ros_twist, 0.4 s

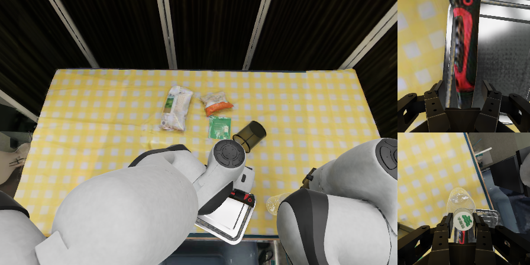R 286 -255 242, 0 0 -100, -94 33 0, 29. L 351 -59 55, 0 0 -100, -96 29 0, 56. Camera 184 -2 840, 42 2 -91, 7 -100 1

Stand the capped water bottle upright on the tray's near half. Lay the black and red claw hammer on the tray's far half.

right_twist: {linear: {x: -0.050, y: 0.189, z: 0.072}, angular: {x: 0.00, y: 0.00, z: 0.00}}
right_gripper: {position: 0.000}
left_twist: {linear: {x: -0.003, y: 0.136, z: 0.168}, angular: {x: 0.00, y: 0.00, z: 0.00}}
left_gripper: {position: 0.058}
